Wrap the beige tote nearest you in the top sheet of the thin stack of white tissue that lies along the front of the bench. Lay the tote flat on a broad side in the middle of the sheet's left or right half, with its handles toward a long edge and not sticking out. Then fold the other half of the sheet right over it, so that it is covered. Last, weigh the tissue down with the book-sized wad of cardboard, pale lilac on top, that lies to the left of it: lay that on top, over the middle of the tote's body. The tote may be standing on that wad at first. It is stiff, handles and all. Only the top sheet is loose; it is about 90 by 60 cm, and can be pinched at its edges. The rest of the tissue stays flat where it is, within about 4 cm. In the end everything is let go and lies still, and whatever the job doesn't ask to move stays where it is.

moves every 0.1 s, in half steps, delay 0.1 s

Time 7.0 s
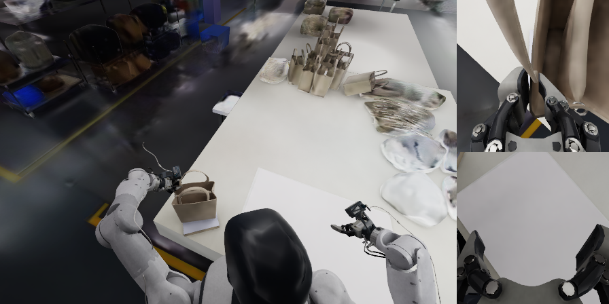C548 R624716347465559573589496546127e633712232 L437743405564569533531516406010e414662317

L504448506508500498491
L502474506
L502490504
L502488504
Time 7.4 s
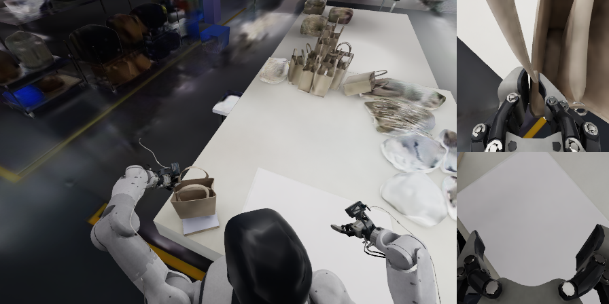C548 R624716347465559573589496546127e633712232 L437736405564569534530519407010e413659314

L502488506
L502488506
L502490504
L504494502
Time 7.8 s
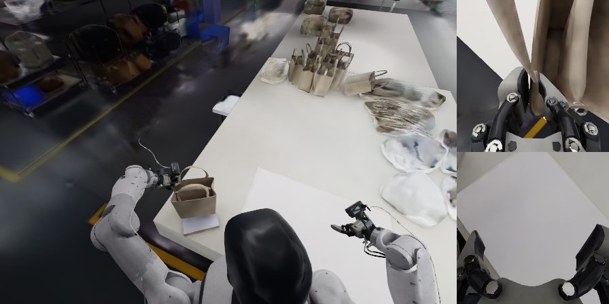C548 R624716347465559573589496546127e633712232 L437735405564568535531519407010e413659314

L502496502
hold
hold
hold
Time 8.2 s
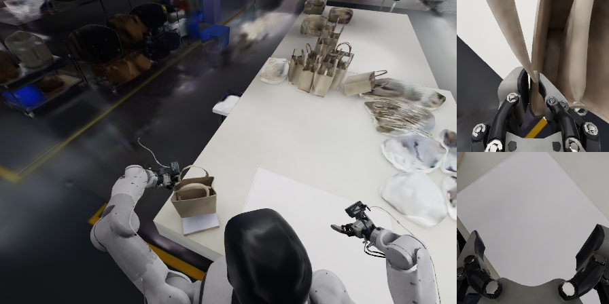C548 R624716347465559573589496546127e633712232 L437734406565567536531520407010e413659314

hold
L530500501504504500491
L560500501508506500491
L580498500510510500491
L556498499508508500491
L554500499508506498491
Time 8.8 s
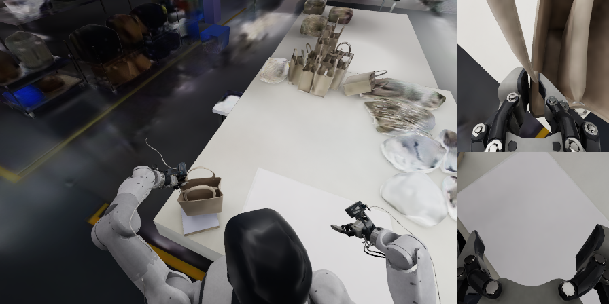C548 R624716347465559573589496546127e633712232 L448735406566565536527525407010e415657314

L564500503510506500491
L580498500510510498491
L556498499508508498491
L552500499508506500491
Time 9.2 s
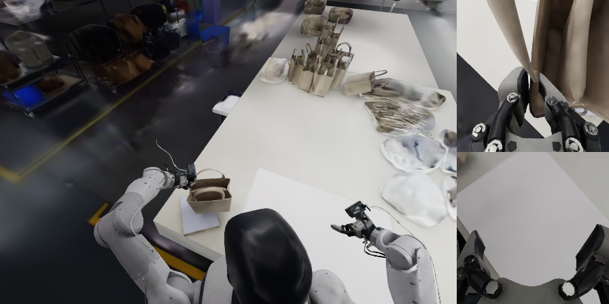C548 R624716347465559573589496546127e633712232 L460734407569562537523530407010e417655315

L562502501510506500491
L580498500512510497491e500506506
L554498499508508498491e494510504
L554498499506506498491
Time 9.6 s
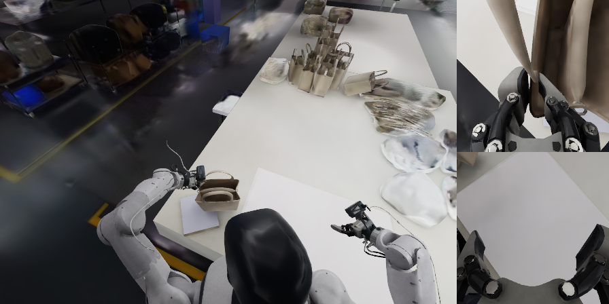C548 R624716347465559573589496546127e633712232 L472735407571559538518537409010e419655316

L564498503510506500491
L580498500512510497491
L554500497508506498491e502508510
L552500499506506500491e500512510
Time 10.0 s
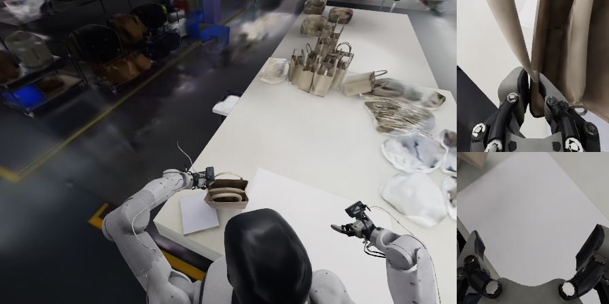C548 R624716347465559573589496546127e633712232 L484734407574556538514543411010e421656319

L564496503510508500491
L580494500512510497491
L554500497508506498491
L552502499508506500491
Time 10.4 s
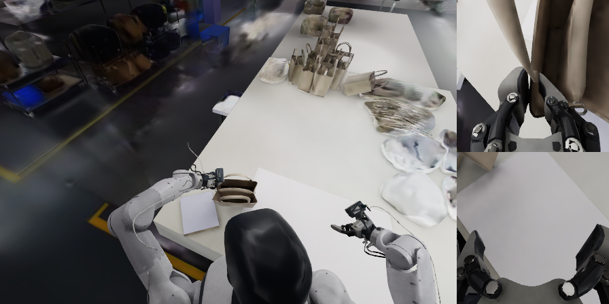C548 R624716347465559573589496546127e633712232 L496733407576552538510548413010e424657322

L562500503510506500491
L578498500512508497491e517518523
L552498499508506498491e507518516
L554500499506506498491
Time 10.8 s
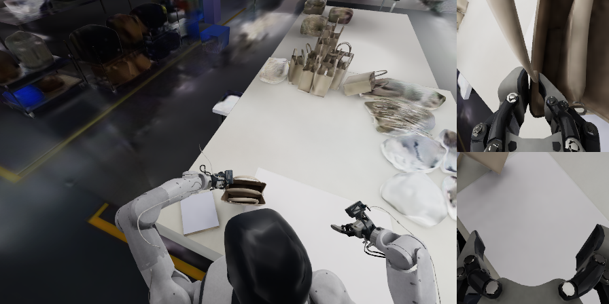C548 R624716347465559573589496546127e633712232 L508734408578549538507554416010e428659325

L564500505510508500491
L578498502512510499491
L552498501510506498491e515518517
L552500501510506498491e513522517
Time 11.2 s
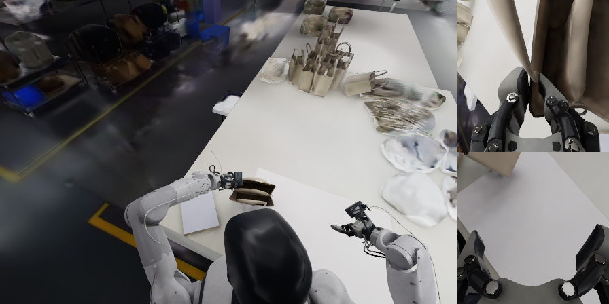C548 R624716347465559573589496546127e633712232 L521734408581546537503559419010e433661329

L562500505510506498491
L578498502512508497491
L552498503508506500491
L550502504508506500491
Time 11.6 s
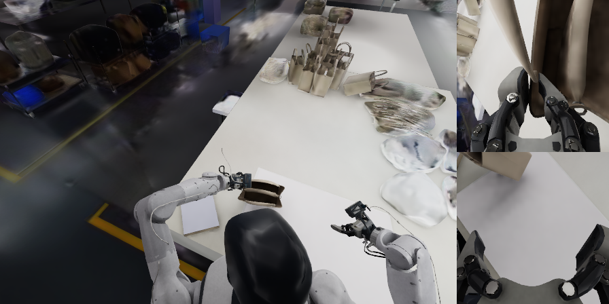C548 R624716347465559573589496546127e633712232 L533734408583543536500564423010e438665333

L562502507512506499491e527526521
L576500502512508497491e533532522
L554498501508504496491
L552498503510504498491
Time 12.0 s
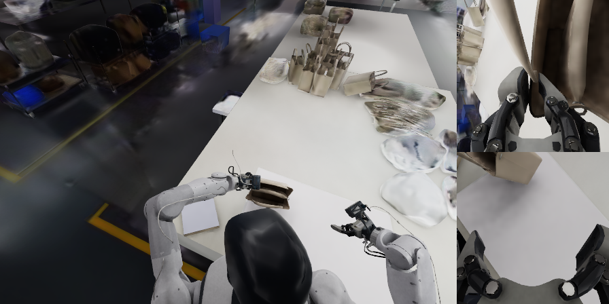C548 R624716347465559573589496546127e633712232 L545734408585540535497569428010e444669337

L562502505512506499491
L576500502512508497491
L552500503508506498491
L550500506510506498491e529530511
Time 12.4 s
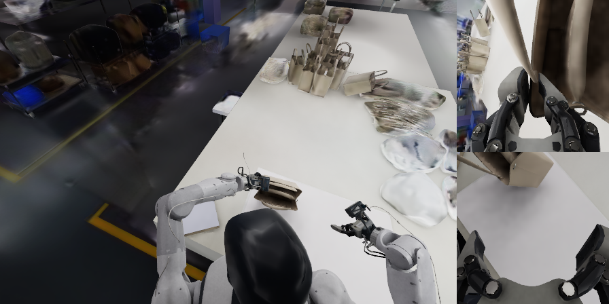C548 R624716347465559573589496546127e633712232 L557735408587537533494574433010e452673339

L562502507512506499491e537536512
L578502502512508497491
L552500501508506498491
L526522495510502496491
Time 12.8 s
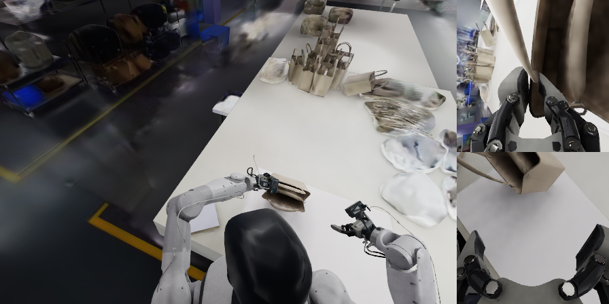C548 R624716347465559573589496546127e633712232 L569736408589534531491578438010e460679341

L513544487514500495491
L505556474512502495491
L497550470512500495491
L489538473514500495491
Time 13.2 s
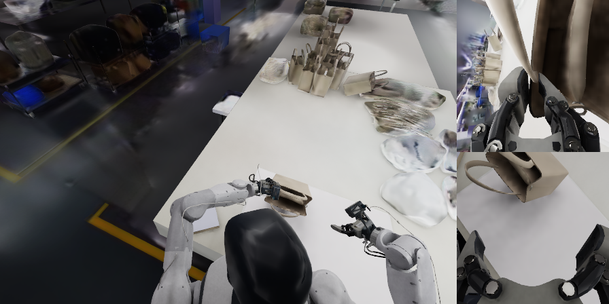C548 R624716347465559573589496546127e633712232 L571743405590528533494584446010e462684342

L487536471514500495491e480524503
L480536461520500493491e474528503
L477536449523498489491
L477544441525500489491
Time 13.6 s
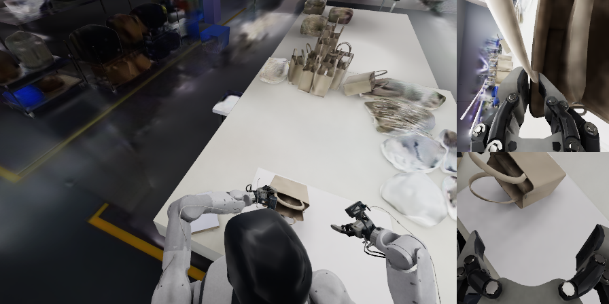C548 R624716347465559573589496546127e633712232 L568749399591518536498591458010e458688343

L477550439527500489491
L484534465516500493491
L488536465516500493491e494542500
L484542459526500491491e494558498
